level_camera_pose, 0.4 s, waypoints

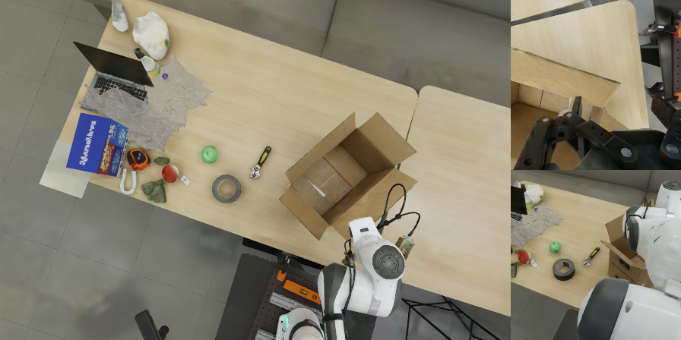R 318 1026 -126, 10 100 1, -51 6 -86, 89. Camera 1403, 0 99 10, 100 0 0
R579756219510600501449506414089

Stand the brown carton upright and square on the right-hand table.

R568759224501599510490510401089
